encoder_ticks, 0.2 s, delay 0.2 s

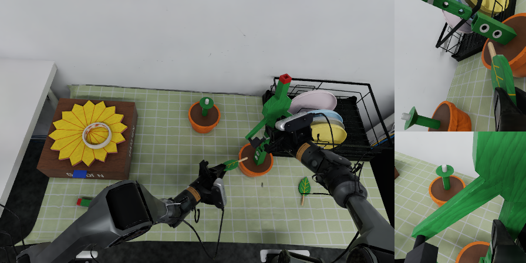R joints -13 78 -35 -88 -30 64, 360 -273 265, 77 34 -54, 41 -91 1, 16. L joints -64 135 -56 -20 -63 59, 286 -147 120, 68 -69 -24, -53 -24 -81, 6. Camera 5 -2 893, 47 -7 -88, -1 -100 8
1901,2939,1649,1048,1702,2780,16,1317,3584,1407,1821,1331,2714,6

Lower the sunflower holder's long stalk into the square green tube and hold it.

1894,2940,1652,1065,1694,2760,0,1307,3631,1345,1810,1353,2714,0
